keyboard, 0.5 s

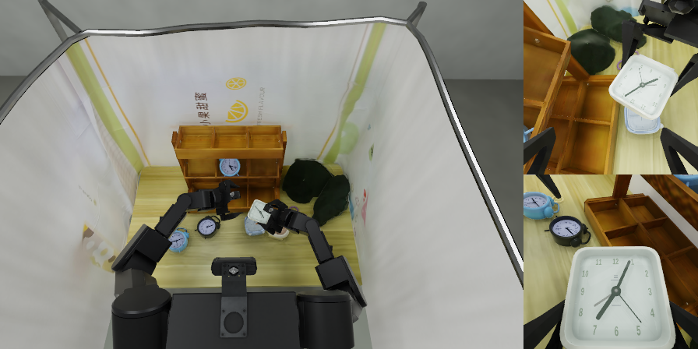R 41 1185 531, -70 56 45, 41 -20 89, 83. L -63 1112 557, 72 61 33, 16 31 -94, 99. Camera 1355, 2 85 52, 100 -3 0

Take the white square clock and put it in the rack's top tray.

R> a51 r19 w20 i3 q22 l3 x41 L> d5 f5 s14 k3 e8 j4
